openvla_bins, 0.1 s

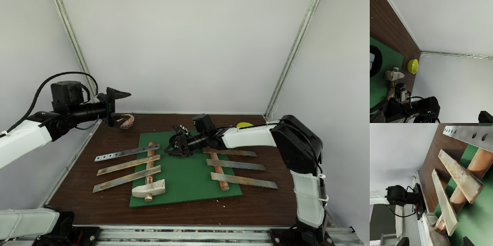R -65 123 668, -93 37 9, 26 43 87, 46. L -220 -64 606, 70 -23 68, 19 -86 -48, 88. Camera 665, 1 -77 -63

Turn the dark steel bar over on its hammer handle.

125 136 129 129 125 132 132 128 128 128 128 128 128 255
